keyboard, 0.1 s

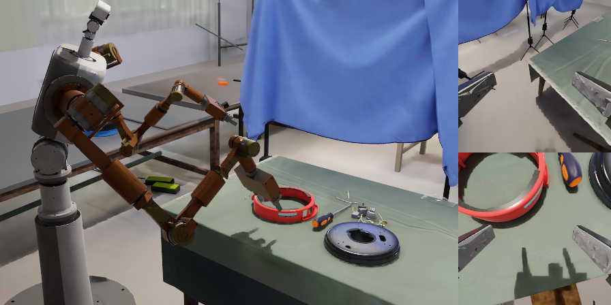R 138 787 1660, 42 86 29, 58 -1 -81, 84. L 14 687 2303, 79 59 16, 18 2 -98, 84. Base. Head 0 33. Camera 884, 0 34 94, 100 0 0

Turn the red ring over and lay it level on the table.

R> x1 B 4 -4 0.4
